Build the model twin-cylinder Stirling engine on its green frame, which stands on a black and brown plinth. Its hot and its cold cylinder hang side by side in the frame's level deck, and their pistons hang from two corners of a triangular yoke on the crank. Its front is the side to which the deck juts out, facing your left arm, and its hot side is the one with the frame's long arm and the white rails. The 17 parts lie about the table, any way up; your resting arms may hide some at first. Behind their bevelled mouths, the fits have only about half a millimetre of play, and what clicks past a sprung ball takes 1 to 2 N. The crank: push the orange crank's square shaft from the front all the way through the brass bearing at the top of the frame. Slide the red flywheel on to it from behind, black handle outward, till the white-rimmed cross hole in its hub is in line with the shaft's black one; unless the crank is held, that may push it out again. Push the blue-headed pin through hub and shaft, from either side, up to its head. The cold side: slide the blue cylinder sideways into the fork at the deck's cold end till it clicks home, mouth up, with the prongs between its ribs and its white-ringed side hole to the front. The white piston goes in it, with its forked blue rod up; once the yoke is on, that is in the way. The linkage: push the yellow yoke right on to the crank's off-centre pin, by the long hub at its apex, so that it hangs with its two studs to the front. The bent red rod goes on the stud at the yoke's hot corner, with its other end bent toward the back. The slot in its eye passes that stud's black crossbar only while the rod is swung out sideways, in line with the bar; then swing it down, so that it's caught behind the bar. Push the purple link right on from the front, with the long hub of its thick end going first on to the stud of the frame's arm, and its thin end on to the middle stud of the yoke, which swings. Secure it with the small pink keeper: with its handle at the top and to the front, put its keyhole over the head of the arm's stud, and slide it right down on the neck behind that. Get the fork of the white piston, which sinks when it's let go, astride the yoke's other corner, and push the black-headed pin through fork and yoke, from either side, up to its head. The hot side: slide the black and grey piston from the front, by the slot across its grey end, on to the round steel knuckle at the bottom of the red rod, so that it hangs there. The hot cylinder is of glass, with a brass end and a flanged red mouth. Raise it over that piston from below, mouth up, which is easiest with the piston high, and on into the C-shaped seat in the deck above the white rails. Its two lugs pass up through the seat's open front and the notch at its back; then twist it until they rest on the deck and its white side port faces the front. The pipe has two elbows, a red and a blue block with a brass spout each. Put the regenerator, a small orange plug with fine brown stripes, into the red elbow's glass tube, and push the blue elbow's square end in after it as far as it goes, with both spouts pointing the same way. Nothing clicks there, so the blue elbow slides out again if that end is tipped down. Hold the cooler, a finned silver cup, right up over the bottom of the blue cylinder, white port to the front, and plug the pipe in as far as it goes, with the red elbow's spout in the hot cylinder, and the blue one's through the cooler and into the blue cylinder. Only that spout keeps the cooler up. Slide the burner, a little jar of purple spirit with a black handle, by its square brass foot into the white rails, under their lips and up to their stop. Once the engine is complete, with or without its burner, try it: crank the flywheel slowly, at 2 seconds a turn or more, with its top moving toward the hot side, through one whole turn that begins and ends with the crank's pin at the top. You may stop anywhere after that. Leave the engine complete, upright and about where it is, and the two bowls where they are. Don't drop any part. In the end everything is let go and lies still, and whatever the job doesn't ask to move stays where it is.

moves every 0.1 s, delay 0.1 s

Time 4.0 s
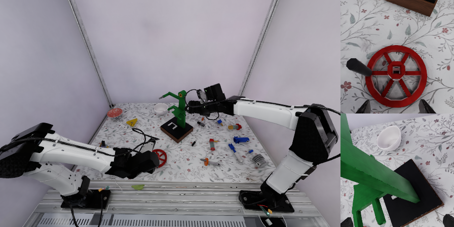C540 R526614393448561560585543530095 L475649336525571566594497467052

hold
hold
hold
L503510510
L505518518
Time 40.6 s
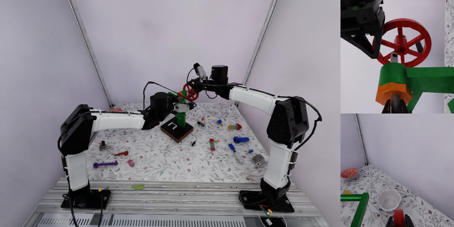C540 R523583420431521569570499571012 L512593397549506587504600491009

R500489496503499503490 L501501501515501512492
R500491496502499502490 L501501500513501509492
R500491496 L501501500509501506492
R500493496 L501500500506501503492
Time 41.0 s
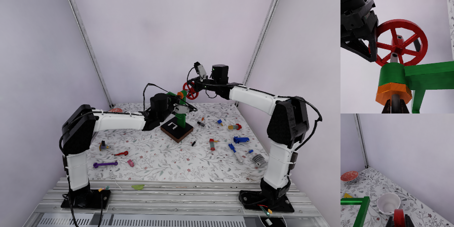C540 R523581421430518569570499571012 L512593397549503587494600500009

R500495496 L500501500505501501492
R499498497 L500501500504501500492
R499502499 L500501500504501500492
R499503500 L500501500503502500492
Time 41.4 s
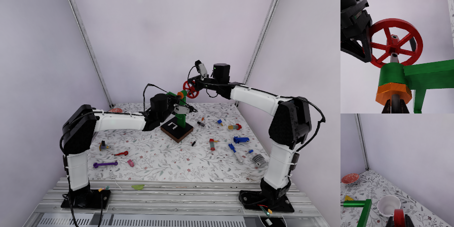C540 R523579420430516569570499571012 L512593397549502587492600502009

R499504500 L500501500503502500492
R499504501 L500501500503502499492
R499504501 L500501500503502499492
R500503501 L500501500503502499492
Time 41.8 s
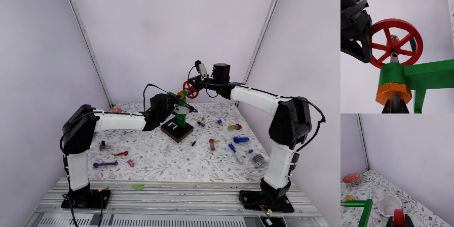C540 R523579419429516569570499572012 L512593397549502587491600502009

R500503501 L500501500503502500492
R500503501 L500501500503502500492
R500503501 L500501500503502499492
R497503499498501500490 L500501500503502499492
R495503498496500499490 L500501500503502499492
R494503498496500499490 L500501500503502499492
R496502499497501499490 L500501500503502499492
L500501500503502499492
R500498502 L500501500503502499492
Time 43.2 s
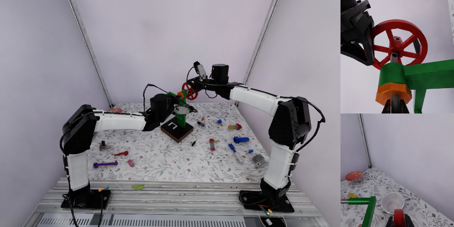C540 R521580418429519568569501572012 L512593397549502587491600502009

R500498502 L500501500503502499492
L500500500503502499492
R500501501 L500501500503502499492
R500502501 L500501500503502499492
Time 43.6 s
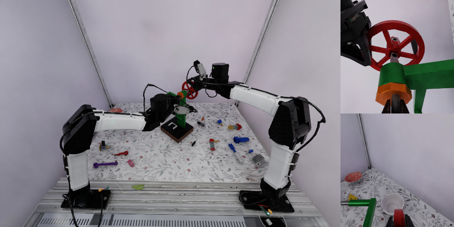C540 R521579418429519568570501572012 L512593397549502587491600502009

R500502501 L500500500503502499492
R500502501 L500501500503502499492
R497501499 L500501500503502499492
R495501497500499500490 L500501500503502499492
R494501496 L500501500503502499492
R493501496500498500490 L500500500503502499492
R493502496 L500501500503502499492
R493502496500497501490 L500500500503502499492
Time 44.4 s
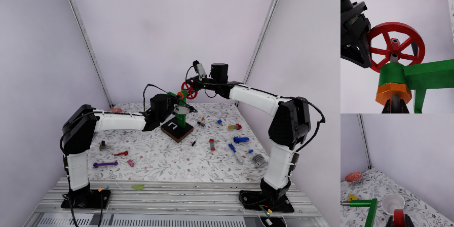C540 R520579418430519568570501572012 L512593397549502587491600502009

R493502496 L500501500503502499492
R494502496 L500501500503502499492
R494501496 L500501500503502499492
R493501496 L500500500503502499492
R494501496 L500500500503502499492
R494501496 L500500500503502499492
R494501497 L500500501503502499492
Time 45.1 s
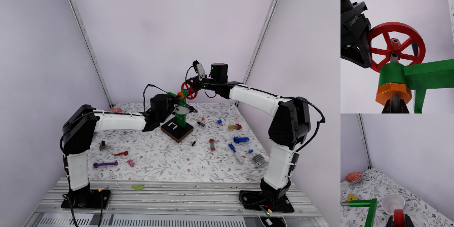C540 R520579418430519569570501571012 L512593397549502587491600502009

R494501497 L500500501503502499492
R495501497 L500500501503502499492
R495501497 L500500501503502499492
R495501497 L500500501503502499492
R495500497 L500500501503502499492
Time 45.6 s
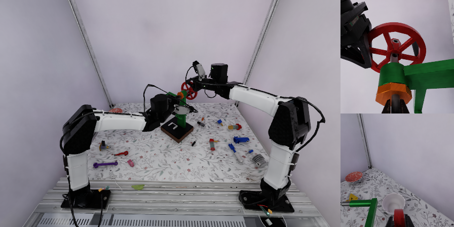C540 R520580417429519568570501572012 L512593397548502587491600502009

R496500498 L500500501503502499492
R496500498 L500500501503502499492
R496500497 L500500501503502499492
R496500498 L500500501503502499492
R496500498 L500500501503502499492
R496500498 L500500501503502499492
R496500498 L500500501503502499492
R496500498 L500500501503502499492
R496500498 L500500501503502499492
R496500496 L500500501503502499492
R496500495 L500500501503502499492
R493500492 L500500501503502499492
R490500489499497501490 L500500501503503500492
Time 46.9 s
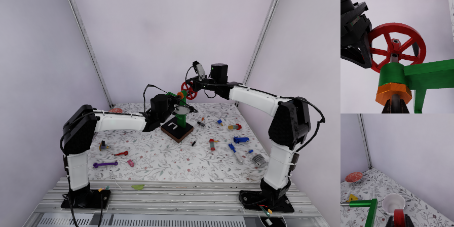C540 R520579417429518568570501572012 L512593397548502588491600503009

R487500486499497501490 L500500501503503500492
R484500483498496501490 L500500501503503500492
R481500481498496501490 L500500501503503499492
R478500478498496501490 L500500501502503499492
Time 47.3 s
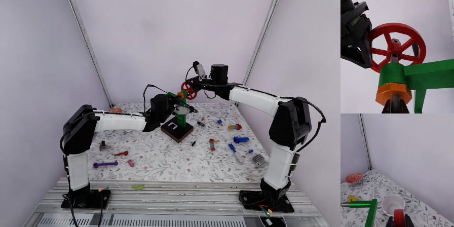C540 R520579417429517569570500572012 L512593397548502588491600503009

R478500478497495501490 L500500501502503499492
R476500476497495501490 L500500501502503499492
R474500474496493501490 L500500501502503499492
R472501472496493501490 L500500501502503499492
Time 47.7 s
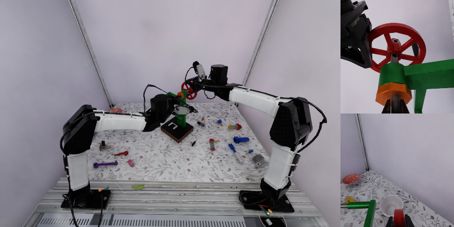C540 R520579417432516571572499569012 L512593397548502588491600503009

R470501470496492501490 L500500501502503499492
R468500468496491501490 L500500501503503499492
R466500466496490501490 L500500501503503499492
R466500466495489501490 L500500501502503499492
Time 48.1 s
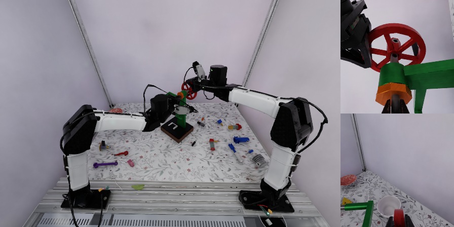C540 R520579417434516574574498567012 L512593397548502588491600503009

R466501466495488502490 L500500501502503499492
R466501467495487502490 L500500501502503499492
R466501467495487502490 L500500501502503499492
R467501468495487502490 L500500501502503499492
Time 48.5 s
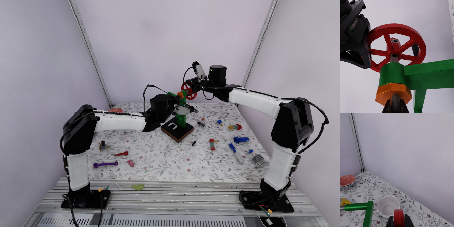C540 R519579416435516574575498566012 L512593397548502588491600503009

R473501473495488502490 L500500501502502499492
R473501473495488502490 L500500501502503499492
R473501473495488502490 L500500501502502499492
R473501473495488502490 L500500501502502499492
R473501473495488502490 L500500501502503499492
R473501473495488502490 L500500501503503499492
R473501473495488502490 L500500501503502499492
R473501473495488502490 L500500501502502499492
R473501473495488502490 L500500501502503499492
R473501473495488502490 L500500501502503499492
R500500500500500500490 L500500501502503499492
L500500501502503499492
L500500501502503499492
R498500498 L500500501502503499492
R499500499 L500500501502503499492
L500500501502502499492
R500500500 L500500501502503499492
L500500501502502499492
L500500501502502499492
L500500501502502499492
L500500501502503499492
L500500501502503499492
R498500498499498501490 L500500501502502499492
R496500496499496501490 L500500501502502499492
R494500494499494501490 L500500501502502499492
R492500492498493502490 L500500501502502499492
R491500491498492502490 L500500501503503499492
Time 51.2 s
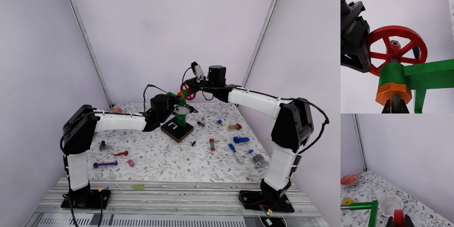C540 R518579415434516573574498568012 L512593397548502588491600503009

R490500490497491503490 L500500501503503499492
R490501490495489504490 L500500501502502499492
R491501491496491503490 L500500501502502499492
R494501494498495502490 L500500501502502499492
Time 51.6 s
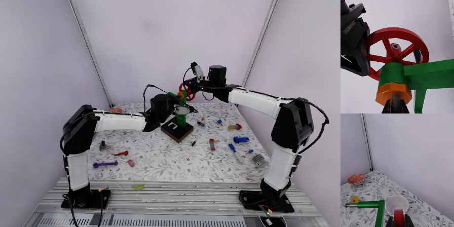C540 R516579413429516568569501572012 L512593397548502588491600503009

R497501497 L500500501502503499492
R497501498 L500500501502503499492
R497501498 L500500501502502499492
R498501498 L500500501502503499492
R498501498 L500500501502503499492
R498501498 L500500501502503499492
R497501498 L500500501502502499492
R498501498 L500500501502502499492
R498501498 L500500501502503499492
R498501498 L500500501502503499492
R497501498 L500500501502502499492
R497501498 L500500501502502499492
R498501498 L500500501502502499492
R497501497 L500500501502502499492
R496500496501500499490 L500500501502502499492
R494500494 L500500501502502499492
R492500492 L500500501502503499492
R491500491 L500500501502502499492
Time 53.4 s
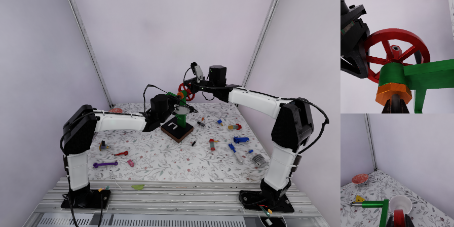C540 R516579413427516567568502574012 L512593397548502588491600503009

R490500490500499500490 L500500501502502499492
R488501488498498501490 L500500501502503499492
R488501488 L500500501502502499492
R488501488499498500490 L500500501502503499492
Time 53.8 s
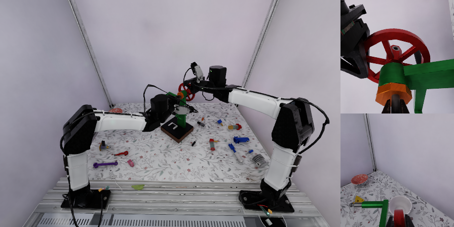C540 R516579413427515567568502573012 L512593397548502588491600503009

R489501489 L500500501502503499492
R489501489 L500500501502502499492
R490501490 L500500501502502499492
R490501490 L500500501502502499492
R490501490 L500500501502503499492
R490501490 L500500501502503499492
R490501490 L500500501502502499492
R490501490 L500500501502502499492
R490501490 L500500501502502499492
R490501490 L500500501502503499492
R490501490 L500500501502503499492
R490501490 L500500501502503499492
R490501490 L500500501502503499492
R493500493499499500490 L500500501502502499492
R496500495500500500490 L500500501502502499492
R497500496 L500500501502502499492
R494500494 L500500501502502499492
R492500492500500499490 L500500501502503499492
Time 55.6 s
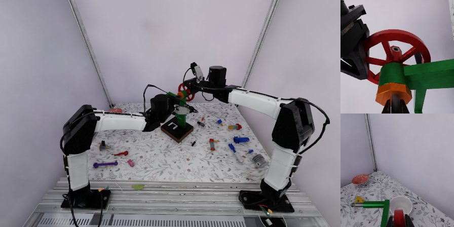C540 R516579412427515567568501573012 L512593397548502588491600503009

R491500491 L500500501502503499492
R490500489499499500490 L500500501502502499492
R488501488498497501490 L500500501502502499492
R488500488498497501490 L500500501502502499492
R489501489499498500490 L500500501502503499492
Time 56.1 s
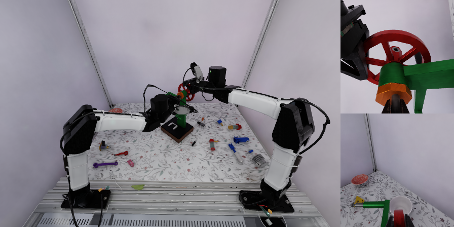C540 R515579412428515567568501573012 L512593397548502588491600503009

R489500489 L500500501502503499492
R489501489 L500500501502503499492
R489501489 L500500501502503499492
R489501489 L500500501502502499492
R489501489 L500500501502502499492
R489501489 L500500501502502499492
R489501489 L500500501502502499492
R489501489 L500500501502502499492
R489500489 L500500501502502499492
R489501489 L500500501502502499492
R489500489 L500500501502502499492
R489500489 L500500501502503499492
R489501489 L500500501502502499492
R498500498499499500490 L500500501502502499492
R506500506500501500490 L500500501502502499492
R507500506 L500500501502503499492
R509500509 L500500501502503499492
R512500512501502500490 L500500501502502499492
R515500515501503499490 L500500501502502499492
R518500518501504499490 L500500501502502499492
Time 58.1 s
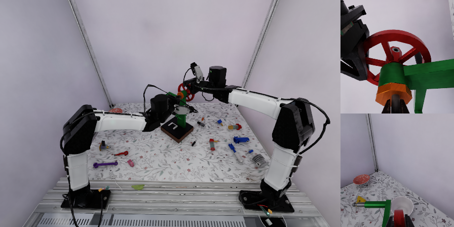C540 R515579412426514566567502574012 L512593397548502588491600503009

R520500520501504499490 L500500501502503499492
R521500522501505499490 L500500501502502499492
R521500522501505498490 L500500501502503499492
R523500524501506498490 L500500501502502499492
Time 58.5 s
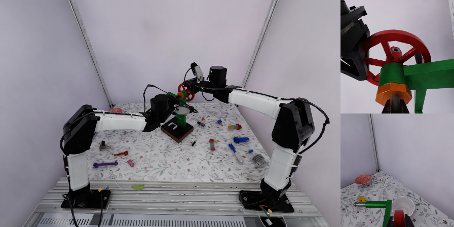C540 R515579412425514565565502576012 L512593397548502588491600503009

R525500526501507498490 L500500501502502499492
R527500527501508498490
R528500529501509498490
R530500531501510498490 L498500500
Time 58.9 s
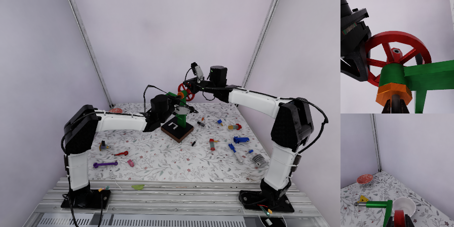C540 R515579412423514563563502577012 L513593397549500587492600504009

R532500533501511498490 L498500500
R532500532501512498490 L498500500
R532500532502513498490 L497500500
R532500531502513498490 L497500500
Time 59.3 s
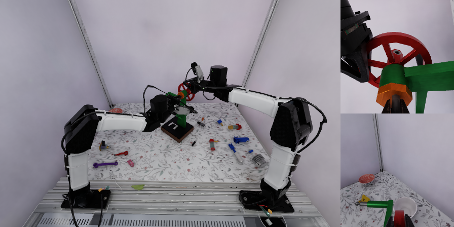C540 R515579412422514561562502579012 L513593397551500586492600505009

R532500532502513498490 L497500500
R532500532502513498490 L497500500
R532500532502513498490 L497501500
R532500532501513498490 L497501500
R532500532501513498490 L497501500
R532500532502513498490 L497501500
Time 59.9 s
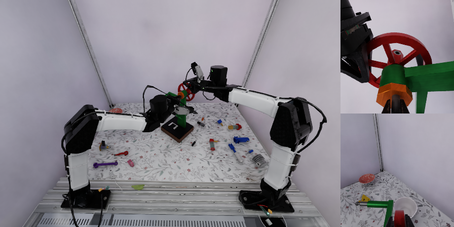C540 R515579412422514561561502579012 L513593397551499586492600506009

R532500532502514498490 L497501500
R532500532501514498490 L497501500
R532500532501514498490 L497500500
R532500532502514498490 L497501500
R500500500500500500490 L497500500
L497501500
L497501500
R505500504 L497501500
R504500503 L497501500
R501500501500500500490 L497501500
R500500500 L497501500
L497501500
L497501500
L497501500
L497501500
L497501500
L497501500
L497501500
L498501500
L497501500
L497501500
L498501500
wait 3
R502500502
R505500505501501499490
R508500508501502499490
R510500511501503499490
R512500512502503499490
R512500513502503499490
R513500514502503499490
R515500516502504499490
R517500518503504499490
R519499520503505499490
R519499520503505499490
R518500520503505499490
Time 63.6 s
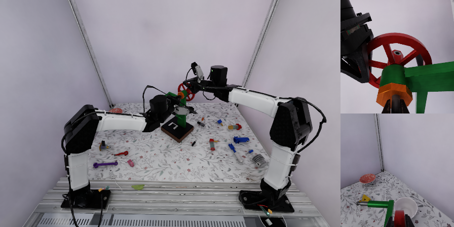C540 R515579412421513560561502579012 L513593397552499586492600506009

R518500519503505499490
R518499519503505499490
R518499519503505499490
R518500520503505499490
R518499519503505499490 L498501500
R518499519503506499490
R518500520503506499490
R518499520503506499490
R519499520503506499490
R518499519503506499490
R518499519503506499490
R500500500500500500490 L498501500
hold
hold
R504500503
R503500502
R500500500
R498500499500500500490
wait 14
R500500500500500500528
R500500500500500500528
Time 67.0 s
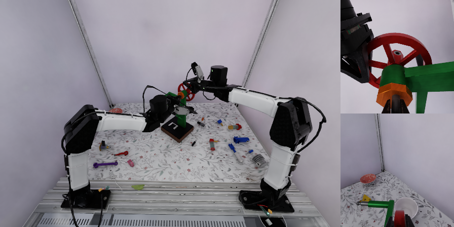C540 R515579412421513559560502580013 L513593397552499586492600506009

R501501500500500500525
R504510503496502497500
R506514504495503496500
R506515504494503496500
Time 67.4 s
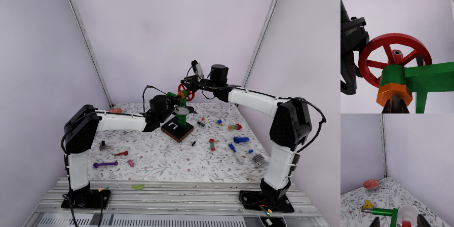C540 R514575411418507557558500582039 L513593397552499586493600506009

R505514504495503496500
R507512499495502496500
R509508494497501497500
R516503489
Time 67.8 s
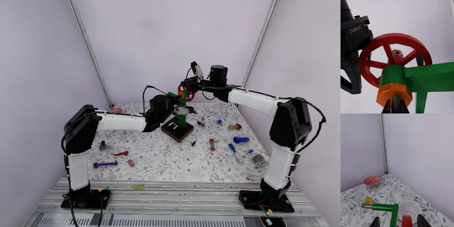C540 R514578411419511557558503582039 L513593397552499586493600506009

R523499483
R535490478 L501500501500501501492
R544482476503502500500 L503500502501503500492
R535482481504501500500 L503500502501503500492
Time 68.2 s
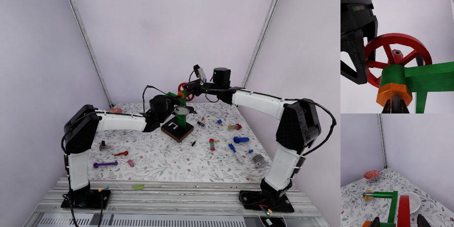C540 R520580407420515558559504580039 L513593397552499586493600506009

R530493498504501499476 L504500502501503500492
R525506514504501497476 L503500502501503500492
R522521525502501496475 L504500502501503500492
R518528531502502496489 L503500502501503500492
